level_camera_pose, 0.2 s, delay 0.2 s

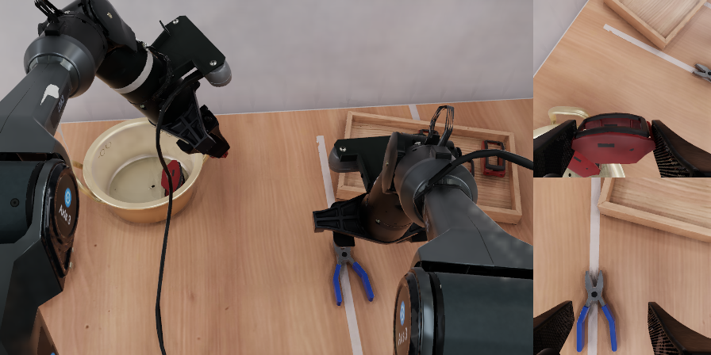R 132 644 405, -5 96 28, 100 2 8, 65. L -76 568 511, 47 87 17, 52 -11 -85, 62. Camera 713, 0 79 61, 100 0 0
R533661351495596528600502508065 L481642378547587517552489415062

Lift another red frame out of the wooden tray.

R541660364498595531600501502051 L475642379537591519543501410055
